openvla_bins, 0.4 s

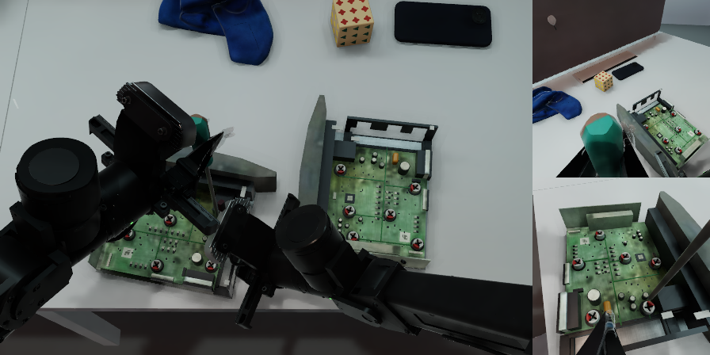R -53 95 809, -76 -9 65, 38 -86 33, 0. L -63 -43 642, 65 -53 54, 74 62 -28, 19. Camera 847, -2 -38 -93

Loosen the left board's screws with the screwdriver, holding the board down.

128 128 128 128 128 128 0 128 128 127 128 128 128 0
